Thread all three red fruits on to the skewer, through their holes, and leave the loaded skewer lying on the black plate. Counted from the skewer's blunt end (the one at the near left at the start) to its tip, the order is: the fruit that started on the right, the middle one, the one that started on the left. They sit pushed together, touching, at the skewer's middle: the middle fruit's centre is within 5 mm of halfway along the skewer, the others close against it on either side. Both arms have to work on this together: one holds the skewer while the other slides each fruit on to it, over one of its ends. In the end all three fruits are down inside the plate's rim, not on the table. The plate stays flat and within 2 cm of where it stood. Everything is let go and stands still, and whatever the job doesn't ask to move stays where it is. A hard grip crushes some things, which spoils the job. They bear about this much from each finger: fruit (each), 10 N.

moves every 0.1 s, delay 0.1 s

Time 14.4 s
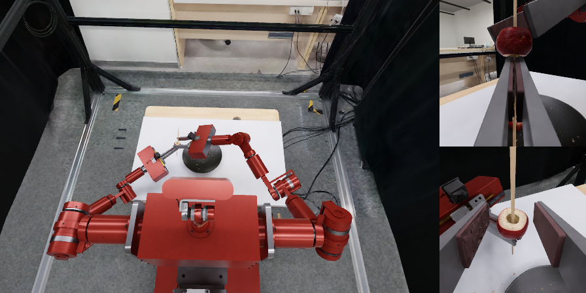C561 R456770404411542519527513595040e565757339 L457778403582484555556499417001e360770305

hold
R507501498
R515502496
R528509497501502499500
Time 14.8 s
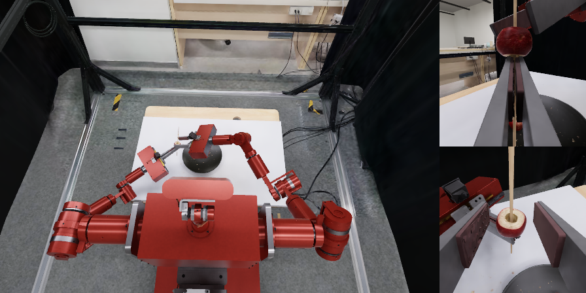C561 R458770404411542519527513596040e566758339 L457778403582484555556499417001e360770305

R539517498501503497500
R539535512502507491500
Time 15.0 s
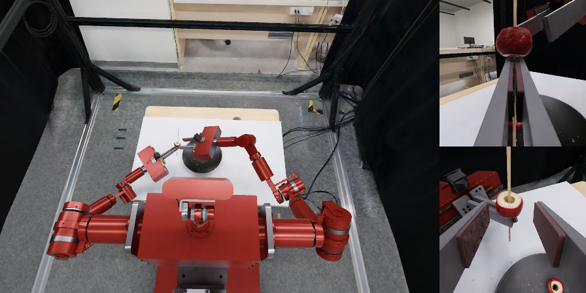C561 R464772403412543521528512595040e571761337 L457778403582484555556499417001e360770305

R536550525504511487500
R525549523504509489500e512505496
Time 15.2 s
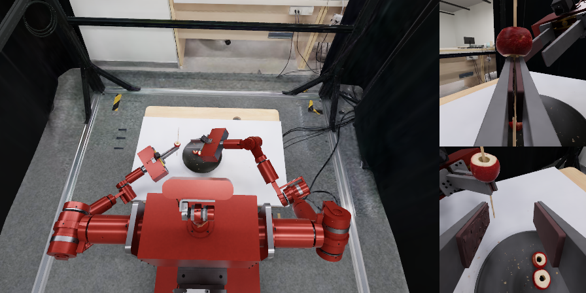C561 R473781407417549528536507593040e575763335 L457778403582484555556499417001e360770305

R516544518503507491500e506503498
R506531511501504495500
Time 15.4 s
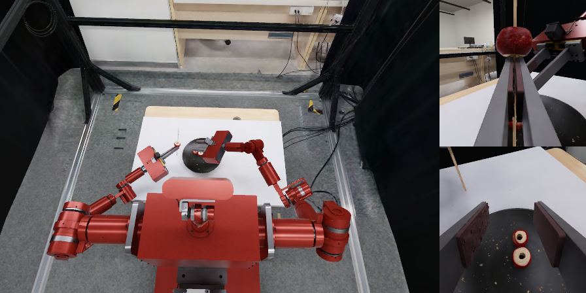C561 R478791411423555534542502591040e578765334 L457778403582484555556499417001e360770305

R498519505
R498510501
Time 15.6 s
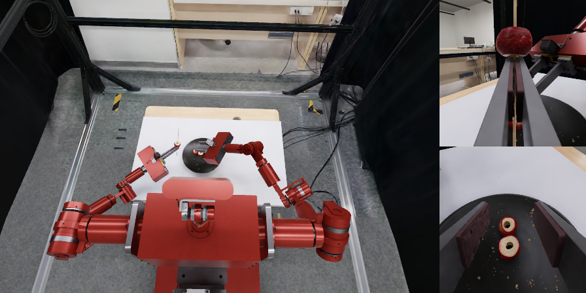C561 R479797414426557536544500590040e577765334 L457778403582484555556499417001e360770305

R499502500
hold
